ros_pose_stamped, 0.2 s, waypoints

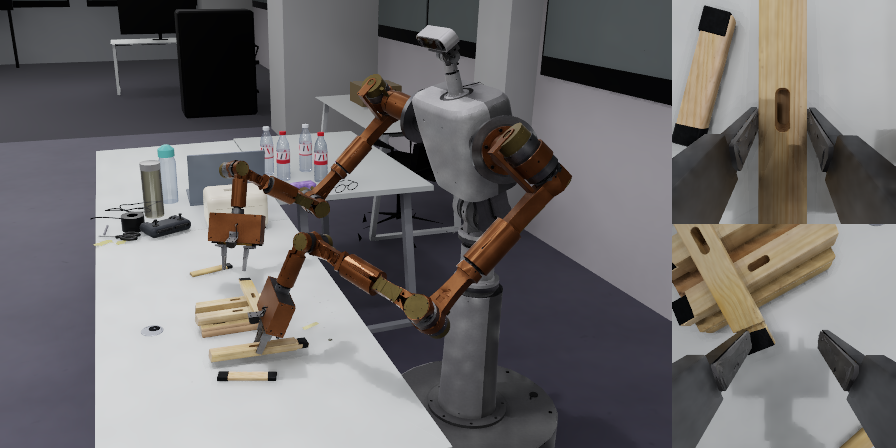R 713 -165 105, 18 34 -92, 87 -50 -1, 52. L 723 182 39, 40 -3 -92, -8 -100 0, 34. Base. Camera 1027 1634 891, -31 -89 -34, -94 33 0
right_pose: {position: {x: 0.7130, y: -0.1651, z: 0.1045}, orientation: {x: -0.848, y: -0.491, z: -0.169, w: 0.105}}
right_gripper: {position: 0.0518}
left_pose: {position: {x: 0.7225, y: 0.1816, z: 0.0394}, orientation: {x: 0.978, y: -0.041, z: 0.203, w: 0.009}}
left_gripper: {position: 0.0336}
base: {forward: 0.0000, left: 0.0000, turn_left: 0.000}

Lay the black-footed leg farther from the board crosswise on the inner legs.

right_pose: {position: {x: 0.7231, y: -0.2188, z: 0.0980}, orientation: {x: -0.899, y: -0.395, z: -0.170, w: 0.084}}
right_gripper: {position: 0.0511}
left_pose: {position: {x: 0.7241, y: 0.1785, z: 0.0797}, orientation: {x: 0.969, y: -0.138, z: 0.205, w: 0.027}}
left_gripper: {position: 0.0226}
base: {forward: 0.0000, left: 0.0000, turn_left: -0.001}
